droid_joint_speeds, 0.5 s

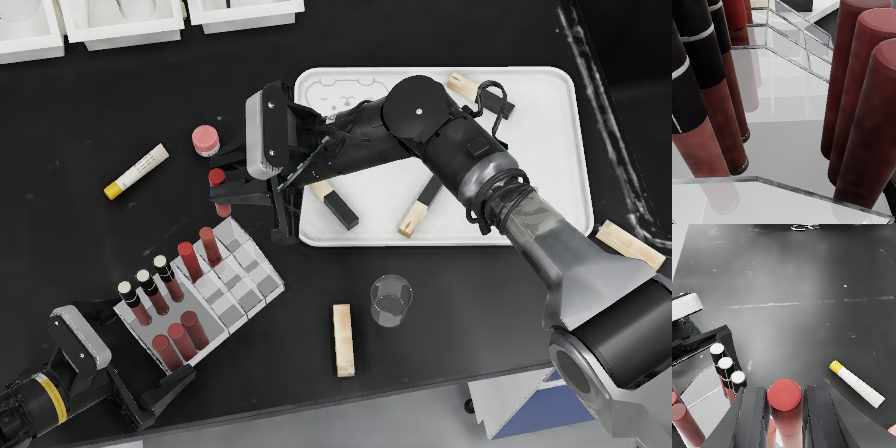R joints 23 118 -97 65 57 -92, 400 50 223, 13 86 -49, 99 -10 10, 15. L joints 10 118 -28 73 -63 -9, 312 167 27, 47 -78 -41, -85 -52 1, 93. Camera 0 8 968, 41 -7 -91, -17 -99 0

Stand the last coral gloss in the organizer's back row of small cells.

[0.01, 0.18, -0.04, 0.00, 0.00, -0.01, 1.00, 0.00, 0.00, 0.00, 0.00, 0.00, 0.00, 0.16]
